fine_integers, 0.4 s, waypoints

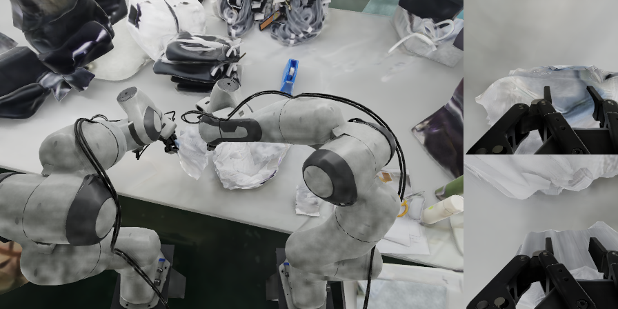R 450 81 186, -3 24 -97, -100 -5 2, 45. L 433 211 187, 7 -27 -96, 98 19 1, 44. Camera -129 -22 1104, 50 1 -87, 3 -100 1
44967,8114,18572,-21522,20565,2764,4453,43298,21148,18750,18499,22444,-2411,4358

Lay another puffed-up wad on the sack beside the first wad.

43179,1057,19572,-21031,20207,3167,4337,41692,8093,18750,19005,21963,-2913,4357
